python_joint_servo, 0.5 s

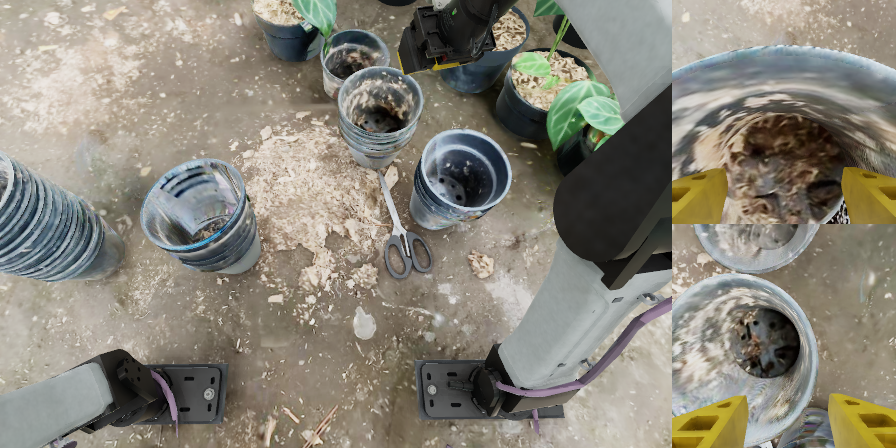R joints 8 117 114 -67 -10 -8, 460 -162 228, 30 22 -93, 31 -94 -13, 42. L joints 27 79 106 -86 0 -3, 253 378 388, 45 23 -86, 49 -87 3, 59. Camera 52 -20 607, 36 -1 -93, -1 -100 0
right.servo_j([0.131, 2.047, 1.988, -1.173, -0.182, -0.137])
right.gripper.move(0.042)
left.servo_j([0.480, 1.379, 1.847, -1.502, 0.005, -0.049])
left.gripper.move(0.059)

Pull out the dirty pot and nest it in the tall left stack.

right.servo_j([0.131, 2.052, 1.985, -1.166, -0.182, -0.132])
left.servo_j([0.617, 1.405, 1.743, -1.461, -0.011, -0.002])
left.gripper.move(0.094)
